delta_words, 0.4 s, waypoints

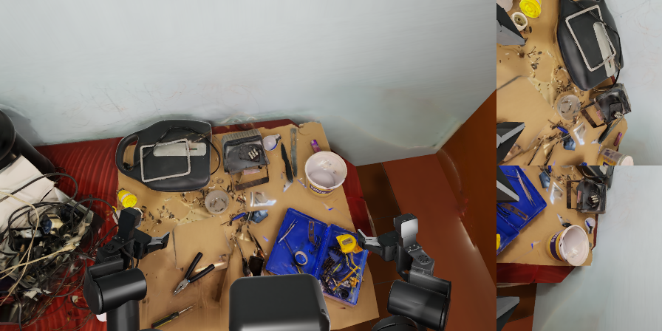R 360 1038 328, -25 58 77, 95 1 30, 107. L -286 1085 332, 34 69 65, 90 -3 -43, 93. Camera 1292, 0 89 45, 100 0 0

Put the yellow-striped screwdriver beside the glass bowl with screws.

L left 1 down 28 near 49 tipnear 5 cw 7 tipleft 3 close 7
